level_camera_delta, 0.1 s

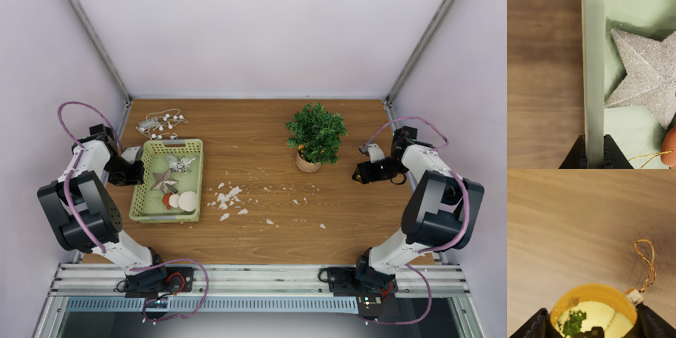R 372 790 435, -27 93 25, 95 20 26, 47. L -384 779 411, 11 99 14, 99 -11 3, 6. Camera 849, 0 86 51, 100 0 0

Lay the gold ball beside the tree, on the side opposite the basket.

R502499545505505503496 L500500500500500500494
